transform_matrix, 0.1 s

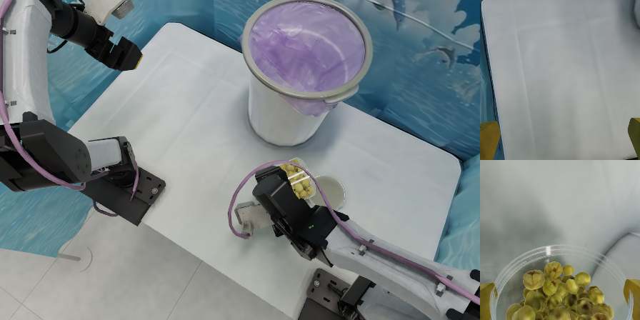R 125 -42 67, 43 42 -80, 46 66 59, 93. L 198 386 258, 52 -10 -85, -18 -98 1, 94. Camera -99 -69 758, 35 18 -92, 49 -87 1
right matrix: -0.774 0.464 0.432 0.125 0.627 0.659 0.416 -0.042 -0.091 0.593 -0.800 0.067; gripper: 0.093
left matrix: 0.839 -0.176 0.515 0.198 -0.144 -0.984 -0.100 0.386 0.525 0.010 -0.851 0.258; gripper: 0.094

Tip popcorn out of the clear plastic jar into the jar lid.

right matrix: -0.753 0.383 0.535 0.130 0.639 0.620 0.456 -0.018 -0.157 0.685 -0.712 0.088; gripper: 0.082
left matrix: 0.839 -0.176 0.516 0.198 -0.145 -0.984 -0.100 0.386 0.525 0.009 -0.851 0.258
